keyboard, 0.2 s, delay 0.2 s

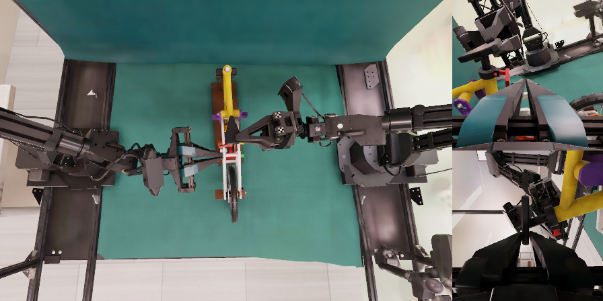R 39 484 138, -99 -2 -14, -2 100 0, 8. L -9 537 107, 100 -1 7, 6 39 -92, 0. Camera 793, 2 97 22, 100 -2 0

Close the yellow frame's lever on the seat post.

R> s2 x8
